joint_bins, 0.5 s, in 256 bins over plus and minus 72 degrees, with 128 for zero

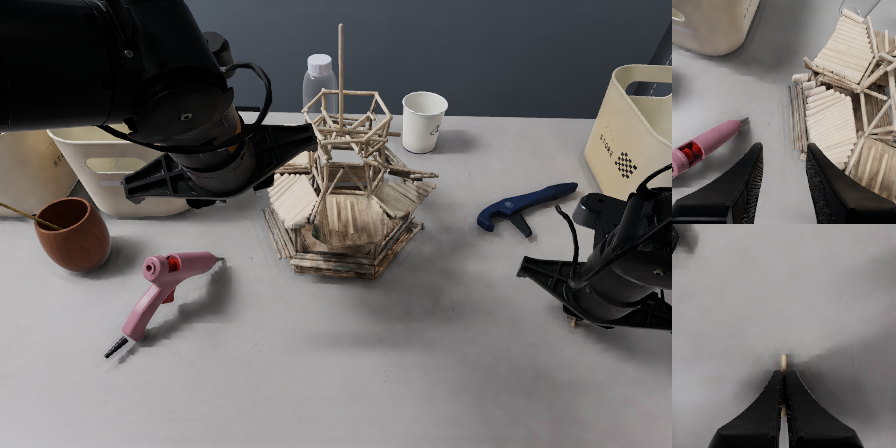R joints 18 100 -34 -52 17 86, 293 -293 13, 35 -18 -92, -47 -88 0, 3. L joints -53 93 -67 33 52 -82, 327 100 169, 54 5 -84, 30 -94 14, 30. Camera -18 -2 463, 71 0 -71, 2 -100 1

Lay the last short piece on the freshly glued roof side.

131 119 126 150 137 107 0 146 115 141 118 119 137 77
